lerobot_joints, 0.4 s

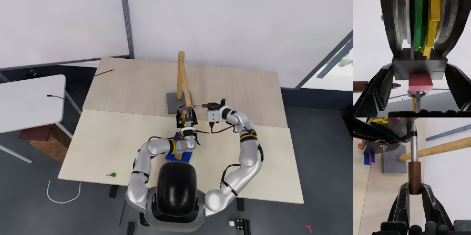R joints -107 -64 116 38 47 -35 31, 435 -130 231, 64 58 -50, 58 6 81, 16. L joints -90 10 -106 25 92 32 -86, 420 -19 195, 98 17 11, -17 99 1, 63. Camera -91 8 1041, 49 1 -87, 7 -100 2
{"right_j1.pos": -107.1, "right_j2.pos": -63.8, "right_j3.pos": 116.3, "right_j4.pos": 37.8, "right_j5.pos": 46.9, "right_j6.pos": -35.5, "right_j7.pos": 31.1, "right_grip.pos": 19, "left_j1.pos": -89.7, "left_j2.pos": 9.5, "left_j3.pos": -105.6, "left_j4.pos": 25.2, "left_j5.pos": 91.7, "left_j6.pos": 31.6, "left_j7.pos": -85.8, "left_grip.pos": 77}

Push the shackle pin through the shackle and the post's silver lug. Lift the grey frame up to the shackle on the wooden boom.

{"right_j1.pos": -107.1, "right_j2.pos": -63.8, "right_j3.pos": 116.3, "right_j4.pos": 37.8, "right_j5.pos": 46.9, "right_j6.pos": -35.5, "right_j7.pos": 31.1, "right_grip.pos": 0, "left_j1.pos": -89.7, "left_j2.pos": 9.5, "left_j3.pos": -105.6, "left_j4.pos": 24.7, "left_j5.pos": 91.7, "left_j6.pos": 31.7, "left_j7.pos": -85.9, "left_grip.pos": 57}
